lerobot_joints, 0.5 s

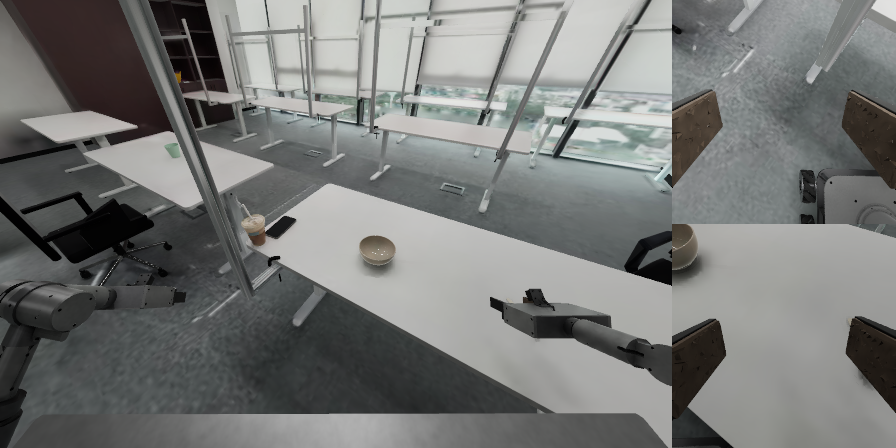R joints 60 -104 -66 -133 32 57 -11, 432 -460 180, 76 -2 -65, -1 -100 2, 78. L joints 93 112 -87 -137 7 94 -13, 438 453 199, 57 2 -82, 3 -100 0, 78. Torso joints 199. Base. Camera 79 0 715, 79 0 -61, 0 -100 -1
{"right_j1.pos": 60.2, "right_j2.pos": -104.4, "right_j3.pos": -66.1, "right_j4.pos": -132.7, "right_j5.pos": 32.1, "right_j6.pos": 56.6, "right_j7.pos": -10.9, "right_grip.pos": 100, "left_j1.pos": 93.5, "left_j2.pos": 111.6, "left_j3.pos": -87.4, "left_j4.pos": -136.5, "left_j5.pos": 6.7, "left_j6.pos": 94.4, "left_j7.pos": -12.7, "left_grip.pos": 100, "t1.pos": 199.0, "forward.pos": 0.0, "left.pos": 0.0, "turn_left.pos": 0.0}

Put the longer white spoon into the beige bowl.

{"right_j1.pos": 77.8, "right_j2.pos": -93.3, "right_j3.pos": -57.5, "right_j4.pos": -123.0, "right_j5.pos": 33.8, "right_j6.pos": 81.1, "right_j7.pos": -7.5, "right_grip.pos": 88, "left_j1.pos": 93.5, "left_j2.pos": 111.6, "left_j3.pos": -87.4, "left_j4.pos": -136.5, "left_j5.pos": 6.7, "left_j6.pos": 94.4, "left_j7.pos": -12.7, "left_grip.pos": 100, "t1.pos": 199.0, "forward.pos": 0.0, "left.pos": 0.0, "turn_left.pos": -0.1}
